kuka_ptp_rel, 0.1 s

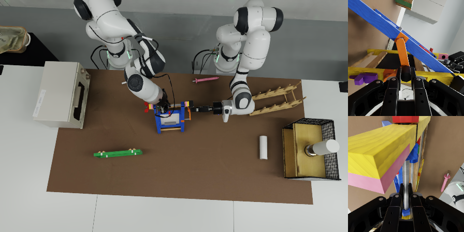R joints 11 4 19 -103 20 113 108, 489 -5 279, -4 34 -94, -99 -11 0, 10. L joints 10 11 -12 -139 -91 94 40, 471 136 156, 10 -100 -1, 34 2 94, 20. Camera 875 42 1449, -27 -1 -96, -4 100 0

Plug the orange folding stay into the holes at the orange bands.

R: GRIP(0.3)
L: PTP_REL {A1 -0.16, A2 -0.01, A3 0.12, A4 -0.03, A5 -0.06, A6 0.00, A7 0.02}
L: GRIP(0.1)
